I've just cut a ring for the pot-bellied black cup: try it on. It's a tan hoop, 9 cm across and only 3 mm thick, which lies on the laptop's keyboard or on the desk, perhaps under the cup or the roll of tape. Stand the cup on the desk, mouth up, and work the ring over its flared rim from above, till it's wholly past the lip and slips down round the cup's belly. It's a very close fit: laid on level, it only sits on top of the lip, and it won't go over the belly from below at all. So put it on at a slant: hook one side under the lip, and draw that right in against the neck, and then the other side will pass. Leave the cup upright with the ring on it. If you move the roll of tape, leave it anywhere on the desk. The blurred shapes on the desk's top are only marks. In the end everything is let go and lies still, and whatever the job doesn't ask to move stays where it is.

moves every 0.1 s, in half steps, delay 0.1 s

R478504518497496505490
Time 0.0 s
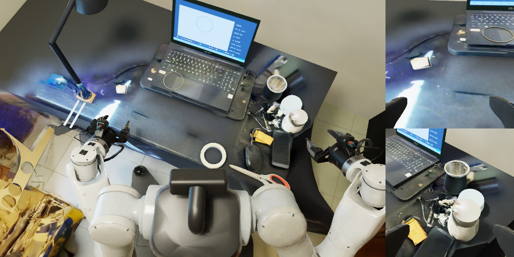C571 R604734325472560575593498536083e590733219 L426762350522556580596501473083e437752229

R454508533495492511490
R420512558491482518476
R397516576488478525481e559490561
R396518578488480523476e564476561
R403522570487482521484
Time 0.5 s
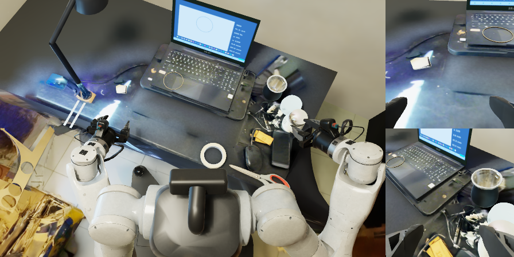C571 R587736338455559566587515546053e598732229 L426762350522556580596501473083e437752229

R400526566487484513481
R401532564487486507488
R394536561487488503487
R388538563489492499492e535478600
R379542563490492493493
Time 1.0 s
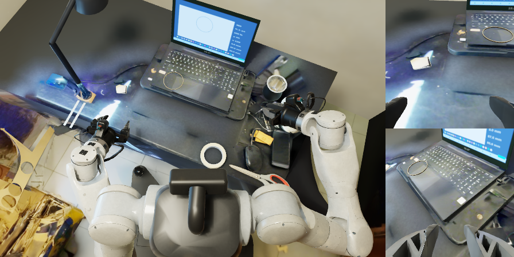C571 R560743356442561555580529553026e611725249 L426762350522556580596501473083e437752229

R375546563488494487500
R370544563491496482500e485498647
R372546564493496479500
R365548565493498479500e433514657
R361546563493498479500
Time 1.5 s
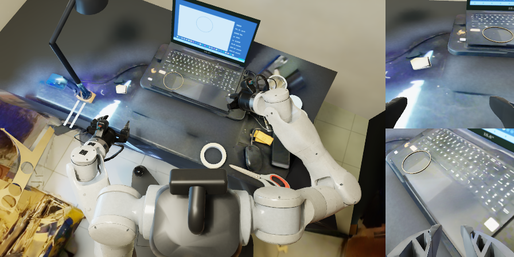C571 R529757373451573547583523551022e606726282 L426762350522556580596501473083e437752229

R373546562494502477500
R373546557495506479500e377510613
R389544552497512479500
R402542545500516478500
R419536533501516485500
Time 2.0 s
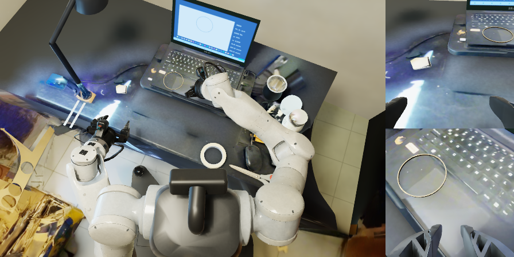C571 R499769388471583547590507543022e579730310 L426762350522556580596501473083e437752229

R436530526502516487500e421478541
R471516517502510492500e463476529
R494500508
R503500504
hold
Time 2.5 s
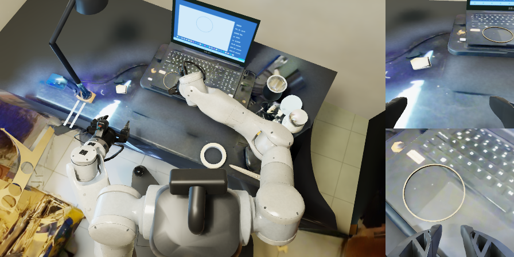C571 R488774392481585550594500535022e563728318 L426762350522556580596501473083e437752229

hold
R477506511
R450510520
R411518530
R393524540e384458527
R427532526e416466516
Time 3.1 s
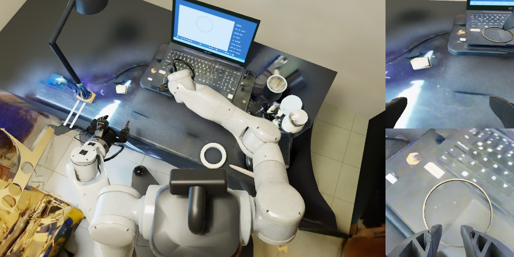C571 R474777397480585550593501535021e552726320 L426762350522556580596501473083e437752229

R473536518
R496536507
R496526498
R499514497498500499478
R498508495498500499478
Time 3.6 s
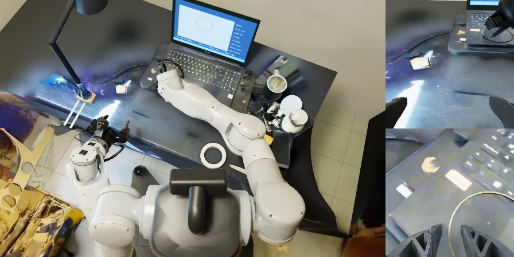C571 R467784400481584550594500535015e541722322 L426762350522556580596501473083e437752229

R505508498498500499491
R507508499
R507508499
R507508499
R507494499
R507482499
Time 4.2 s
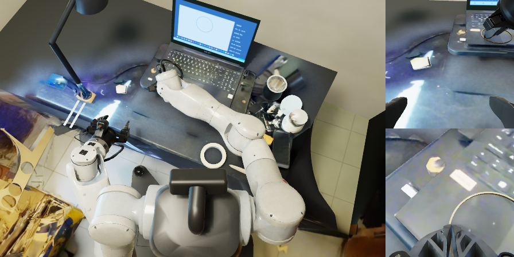C571 R467784400481585550593500536002e541722322 L426762350522556580596501473083e437752229

R502484501
R492486503
R493492501
R493492501
R493492501
R493492501
R494494499
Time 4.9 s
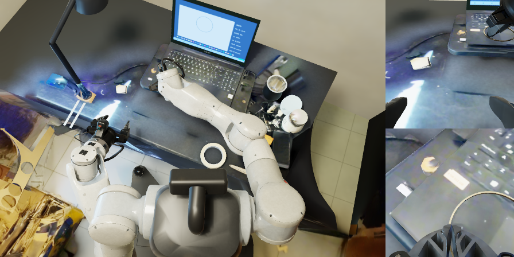C571 R468782400482585549594500535002e542722322 L426762350522556580596501473083e437752229

R496496498
hold
hold
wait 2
R500508500
R502514501
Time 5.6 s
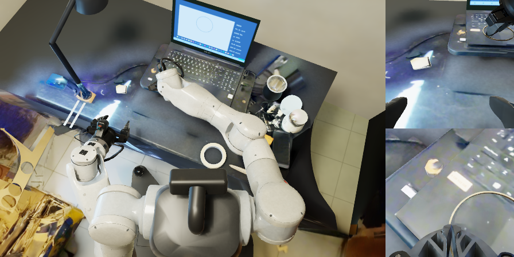C571 R467782400481585549594500535002e541722322 L426762350522556580596501473083e437752229

R500512500500500500517
R499508497500500500517
R497506496500500500511
R497506496
R497504496
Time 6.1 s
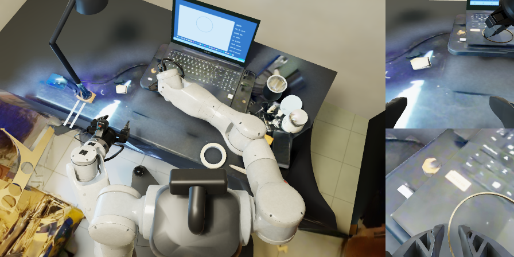C571 R467783400481585550594500535017e541722322 L426762350522556580596501473083e437752229

R499504497
hold
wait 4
R498506499
R496512498
R498510499500500500483
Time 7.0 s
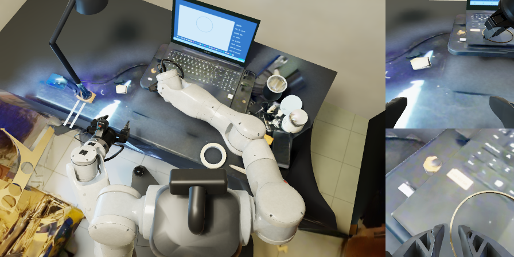C571 R467784400481585550594500535017e541722322 L426762350522556580596501473083e437752229

R502508496498500499483
R507508499499500497494
R509508500
R509508500
R509508500
R509496500
R509482500
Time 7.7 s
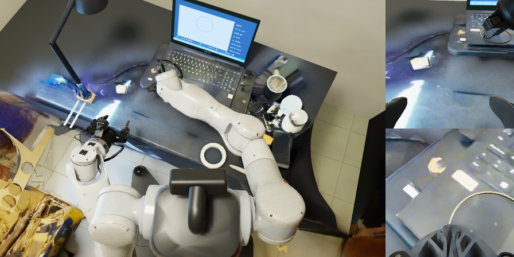C571 R466784400480584550593501536002e541722322 L426762350522556580596501473083e437752229

R506484501
R502488505
R504496504
R504496504
R504496504
R504496504
R504498502
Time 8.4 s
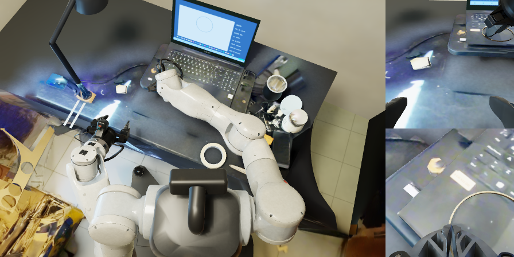C571 R467782399481585550593500536002e541722322 L426762350522556580596501473083e437752229

R502498501
hold
hold
R504478500
R509458500
R555448496510492503499
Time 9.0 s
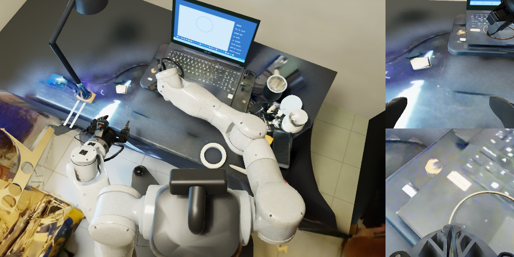C571 R468779399481585549593500536002e545722322 L426762350522556580596501473083e437752229

R599450489517484502499
R625460482516482499499
R614458474516480504499
R621458478513486506499e646470459
R623462477506492505499e632460450
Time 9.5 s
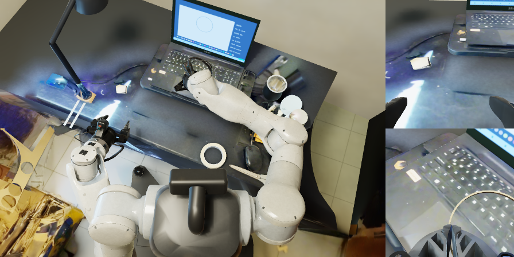C571 R495767396472577557588496547002e576721317 L426762350522556580596501473083e437752229

R618460478500502509499
R612464478494510513499
R608470476485522517499
R606474475478530518499
R613474476480538517499
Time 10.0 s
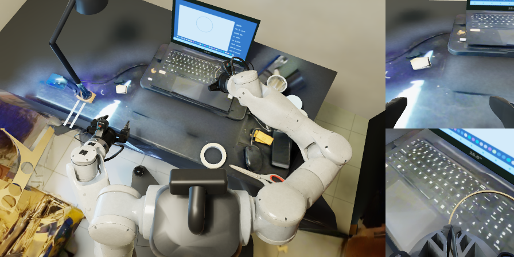C571 R525758390469578554592510538002e602713303 L426762350522556580596501473083e437752229

R620478475483546516499
R623486469487556512499
R626488467492564507499
R622494461496566504499
R622496462497568501499
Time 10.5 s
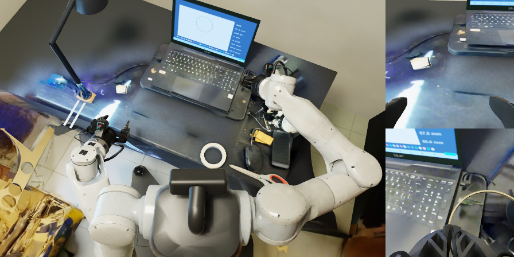C571 R558752383488581557596524487002e614705288 L426762350522556580596501473083e437752229

R592500468497554501499
R568500476497540501499
R534502486497520501499
R509502496
R498504499
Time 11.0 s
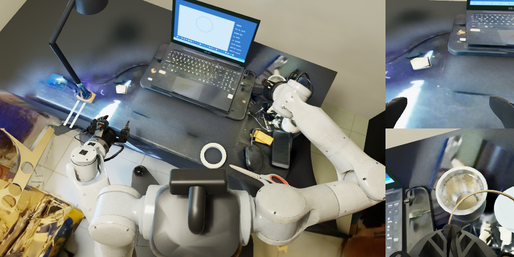C571 R576751378508582556584524452002e618700280 L426762350522556580596501473083e437752229

hold
hold
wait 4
R504506524504504504499
R509512549509510509499
R519524579512516517499
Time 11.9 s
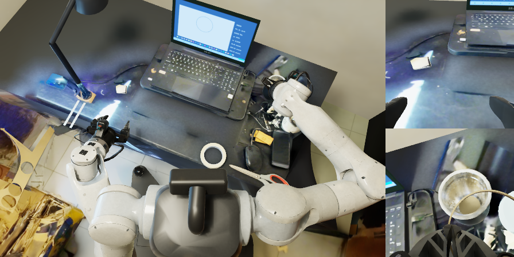C571 R577752381507581558583528451002e618702281 L426762350522556580596501473083e437752229

R522532598515520523499
R518532563509514513499
R505530521504504506499
R497522505
R497520501
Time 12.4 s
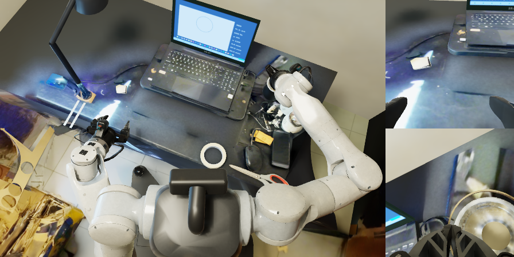C571 R579758396503576565573542447002e615707286 L426762350522556580596501473083e437752229

R495512502e493516505
R495510502
R495508502
R496506503
R496506503
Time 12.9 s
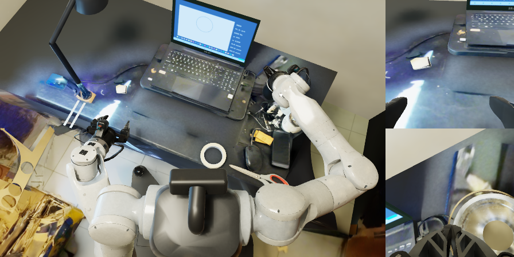C571 R578761397503576565573542447002e613710287 L426762350522556580596501473083e437752229

R496508503498500499499
R495508502497500496499
R495508502496500494499
R496506504496500494499
R496506504495500493499
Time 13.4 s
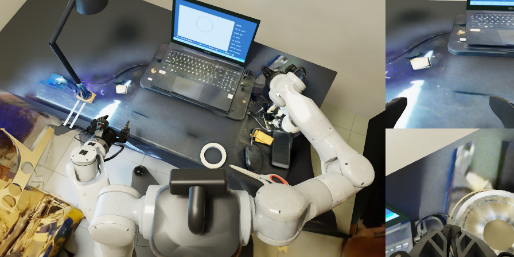C571 R577763398506577563574539446002e612711289 L426762350522556580596501473083e437752229

R495508502494500490499
R494508504492500489499
R496504503495500493499
R498498504
hold
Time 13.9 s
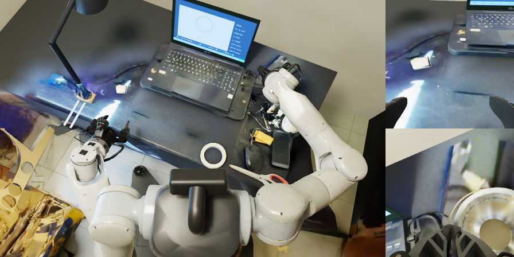C571 R576765398511580559576531443002e609713294 L426762350522556580596501473083e437752229

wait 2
R498502504495500493499
R495506506489500486499
R491504504493498492514
R496500503498498499508
hold
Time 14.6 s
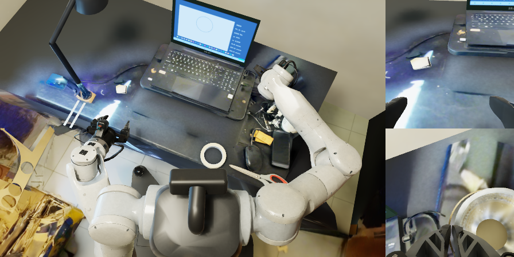C571 R575766399516582555578524442007e606714297 L426762350522556580596501473083e437752229

hold
hold
hold
hold
R499482502
R496468503
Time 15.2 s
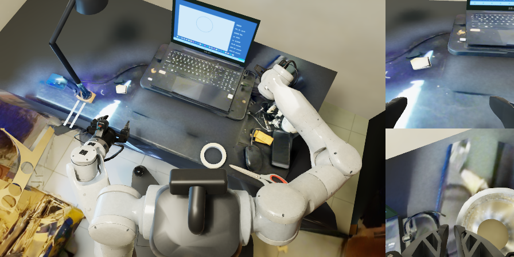C571 R575766399516582555578524443009e607713297 L426762350522556580596501473083e437752229

R486452475501490498506
R474444445501480498506
R467446410501470498514
R460454384500464500511
R467468401500470500511
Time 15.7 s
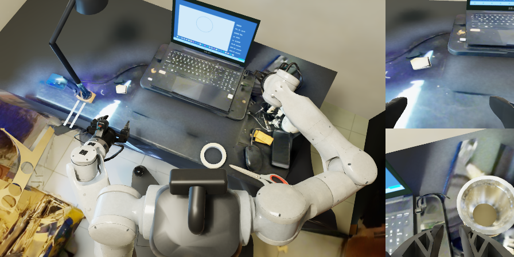C571 R570753385507582557587523456021e613707289 L426762350522556580596501473083e437752229

R475476429501478498507
R487490462501488498500
R495498488
hold
hold
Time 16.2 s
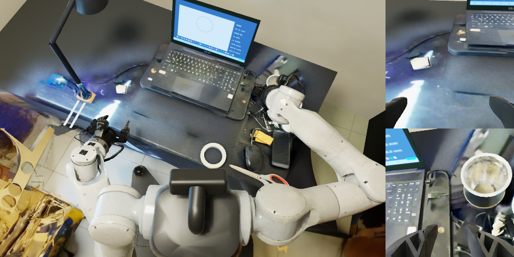C571 R566749373500582558592523468030e619700279 L426762350522556580596501473083e437752229

hold
hold
hold
hold
hold
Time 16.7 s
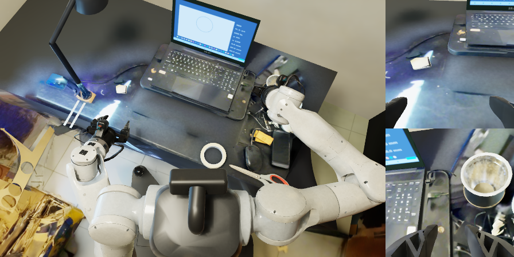C571 R566749373500582558592523468030e619700279 L426762350522556580596501473083e437752229

hold
hold
hold
hold
hold
